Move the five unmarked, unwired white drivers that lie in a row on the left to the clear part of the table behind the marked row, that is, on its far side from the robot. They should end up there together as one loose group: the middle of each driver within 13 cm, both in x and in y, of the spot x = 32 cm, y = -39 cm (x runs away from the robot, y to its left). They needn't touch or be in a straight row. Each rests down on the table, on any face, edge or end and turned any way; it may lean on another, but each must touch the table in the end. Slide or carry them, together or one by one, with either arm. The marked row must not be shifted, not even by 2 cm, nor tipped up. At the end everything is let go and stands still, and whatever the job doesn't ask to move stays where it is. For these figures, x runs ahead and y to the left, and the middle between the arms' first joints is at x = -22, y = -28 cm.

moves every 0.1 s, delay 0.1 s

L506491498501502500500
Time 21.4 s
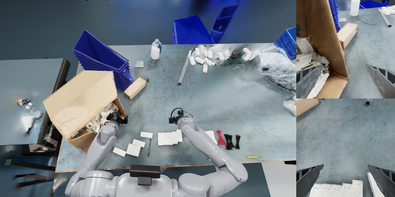C561 R556762357494585553600500510079e611713263 L456759363515559579598501481079e412741246

L513481495501504499500
L520468493503505499500
L523460493504506499500e489492513
L522451495506506498500e486490517
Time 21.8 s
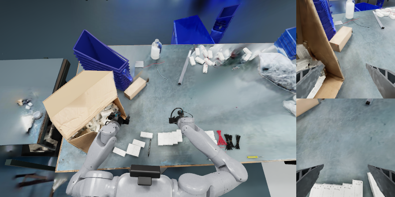C561 R556762357494585553600500510079e611713263 L464748360522557579597499474079e411741249

L514445499508504499500
L505442504510500498500
L497441509512497497500e495494521
L493445511511496497500e494491522
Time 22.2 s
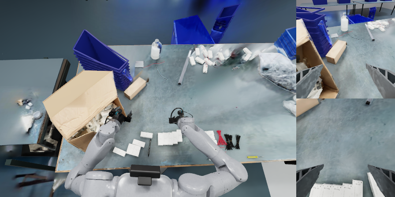C561 R556762357494585553600500510079e611713263 L467726361524546585596499473079e409739256

L491448511510496498500
L493457509509496499500
L495466507507497499500e490487515
L499482503504499499500e487487508
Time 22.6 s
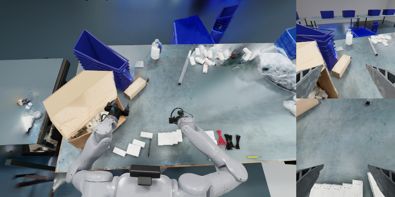C561 R556762357494585553600500510079e611713263 L464709364521536591598499478079e408737263

L498494501
hold
hold
hold
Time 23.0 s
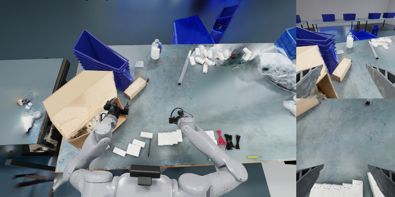C561 R556762357494585553600500510079e611713264 L464707365520534592598500479079e406734264

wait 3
R495502499499499501500e498502502
R480508498497497503500e494507508
R457515495495493506500e486513517
R435519491493489508500e478517526
R416520486491485508500e469519534
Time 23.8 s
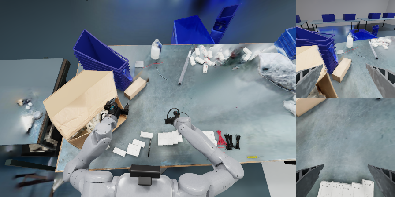C561 R541768355484587546598508518079e605717270 L464707365520534592598500479079e406734264

R400517479491481508500e460519541
R389513470491478507500e453515544
R386510459491475505500e445509547
R390506451493472501500e439502546
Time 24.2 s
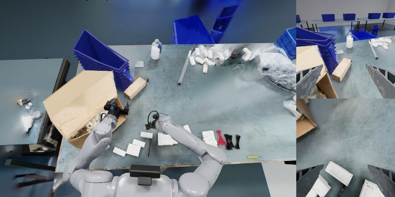C561 R500776343466590525588521543079e589722286 L464707365520534592598500479079e406734264

R399504444496470498500e435494544
R412504440499470495500e433487539
R429507440501470491500e433481533
R446508445503472489500e435477526
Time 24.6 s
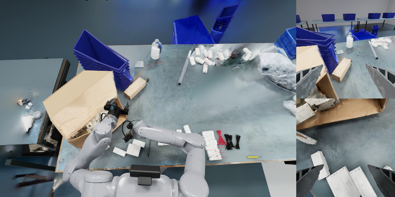C561 R464779320466594506564519574079e565719301 L464707365520534592598500479079e406734264

R461509454505476489500e441475518
R474510464507479489500e449476512
R484510474507483490500e458479507
R490507483506488492500e468484503
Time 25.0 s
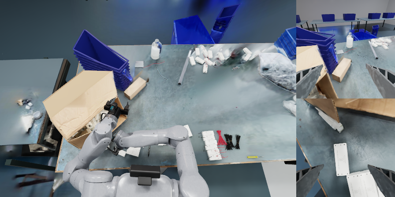C561 R453784304480598504541505591079e545711308 L464707365520534592598500479079e406734264

R495504491504493495500e481490501
R497501497502497498500e492495500
hold
hold
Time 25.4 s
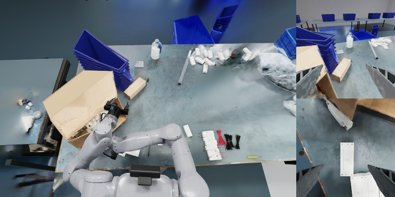C561 R451785302484598506536500593079e539708309 L464707365520534592598500479079e406734264

hold
hold
R499515502500500500478
R498530503500500500478
R500524498499500500487e494498500
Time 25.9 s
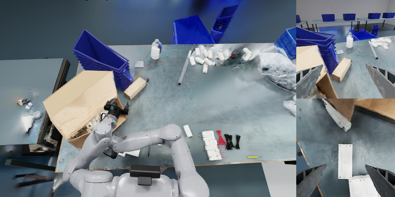C561 R451790304484598508536499593059e538709308 L464707365520534592598500479079e406734264

R500524496e491492501
R499529504
R501523502
R500518497e491498499
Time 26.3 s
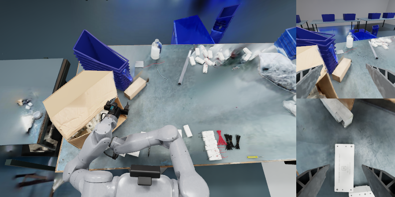C561 R451800304484598507536499593057e535709307 L464707365520534592598500479079e406734264

R498520498e489497499
R500513502501500499460
R500504501500500500460
R499500499499500500460
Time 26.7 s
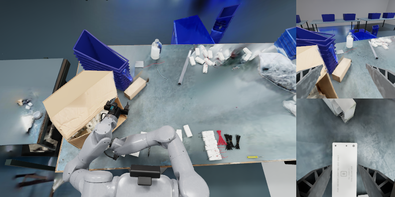C561 R450805303484598506536500593037e533709307 L464707365520534592598500479079e406734264

R500500499500500500464
R500500500500500500464
R500500499500500500464
R500490499
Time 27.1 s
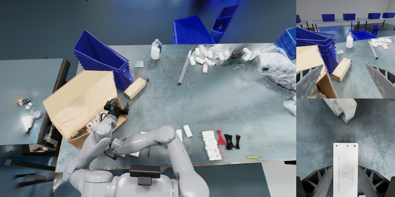C561 R451805303484598506536500593037e533709307 L464707365520534592598500479079e406734264

R500480499
R499471500500501501490
R501468501500503501490e504475509
R506475498500509501490e505480508
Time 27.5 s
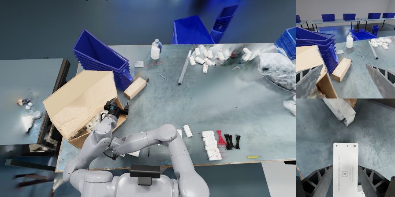C561 R451795302484599505538502592037e534705309 L464707365520534592598500479079e406734264

R510484498502515500490
R512492492501517500490
R511495490500517501490
R512497489499517501490
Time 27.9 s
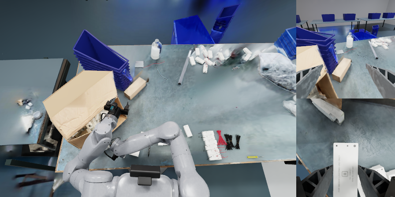C561 R455791300486598511559499580037e537702310 L464707365520534592598500479079e406734264

R512498490499517500490
R511498489499517500490
R511498489499517501490
R511498488499517501490
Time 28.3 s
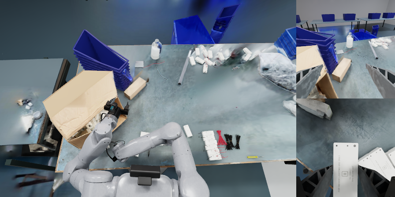C561 R460790297489598515578499563037e540705310 L464707365520534592598500479079e406734264

R512498489499518500490
R511498488499518500490e499495502
R511498488499517500490e497490503
R511497492501516500490
